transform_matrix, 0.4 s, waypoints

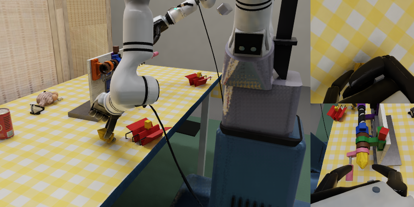R 435 -189 223, -7 71 -70, 100 2 -9, 38, tips -7 70 134, -6 129 141, -14 89 85, -32 88 81, -51 93 79. L 358 284 25, 12 8 -99, 56 -83 0, 25, tips 14 72 133, 16 120 140, 20 86 84, 37 87 77, 55 94 72. Camera -49 878 391, 36 -86 -35, -92 -39 0
right matrix: 0.052 0.996 -0.074 0.435 0.701 0.016 0.713 -0.189 0.711 -0.089 -0.697 0.223; gripper: 0.038; thumb: -0.007 0.070 0.134; index: -0.006 0.129 0.141; middle: -0.014 0.089 0.085; ring: -0.032 0.088 0.081; little: -0.051 0.093 0.079
left matrix: 0.822 0.556 0.125 0.358 0.550 -0.831 0.085 0.284 0.151 -0.001 -0.989 0.025; gripper: 0.025; thumb: 0.014 0.072 0.133; index: 0.016 0.120 0.140; middle: 0.020 0.086 0.084; ring: 0.037 0.087 0.077; little: 0.055 0.094 0.072

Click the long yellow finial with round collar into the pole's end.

right matrix: 0.052 0.996 -0.073 0.435 0.701 0.016 0.713 -0.189 0.711 -0.088 -0.698 0.223; gripper: 0.043; thumb: -0.007 0.071 0.134
left matrix: 0.800 0.587 0.124 0.360 0.586 -0.809 0.052 0.279 0.131 0.031 -0.991 0.075; gripper: 0.000; little: 0.056 0.094 0.073
